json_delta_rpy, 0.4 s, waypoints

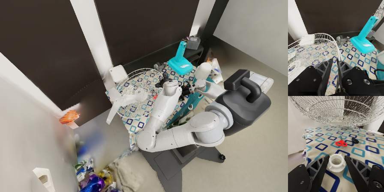R 359 -15 42, 46 78 -43, 86 -50 0, 41. L 434 44 221, 67 -43 -61, -44 -89 13, 11. Camera 15 542 996, 43 -33 -84, -61 -79 0

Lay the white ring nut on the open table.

{"right": {"position": {"x": 3.5, "y": -37.4, "z": 0.2}, "rotation": {"roll": -0.2, "pitch": -0.1, "yaw": -0.8}, "grip": 0.00}, "left": {"position": {"x": 0.0, "y": -0.1, "z": 0.1}, "rotation": {"roll": -0.1, "pitch": 0.0, "yaw": -0.1}, "grip": 0.00}}
